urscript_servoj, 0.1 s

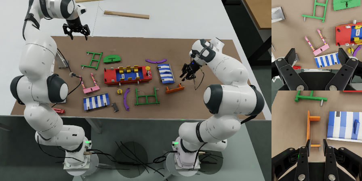R joints -20 1 8 -126 24 103 -125, 445 -366 107, -25 46 -85, 95 27 -13, 32. L joints -4 8 -5 -78 1 83 -5, 574 340 349, -5 1 -100, -2 -100 -1, 88. Camera -189 -7 1126, 46 -1 -89, 0 -100 2
servoj([-0.3465, 0.0143, 0.1404, -2.1907, 0.4214, 1.8021, -2.1880]) # right
rq_move(163) # right
servoj([-0.0613, 0.1404, -0.0796, -1.3678, 0.0200, 1.4417, -0.0888]) # left
rq_move(0) # left

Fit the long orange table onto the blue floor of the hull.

servoj([-0.3604, -0.0434, 0.1229, -2.2937, 0.4258, 1.8442, -2.2316]) # right
rq_move(164) # right
